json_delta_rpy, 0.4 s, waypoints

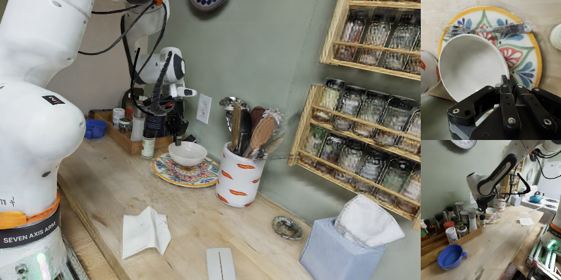R 529 204 87, -1 -33 -94, 2 94 -33, 7. Camera -84 -513 495, 69 62 -37, 71 -68 17

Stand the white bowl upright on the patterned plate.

{"arm": {"position": {"x": 7.1, "y": -2.5, "z": -16.4}, "rotation": {"roll": -1.2, "pitch": -0.2, "yaw": 0.6}, "grip": 0.00}}
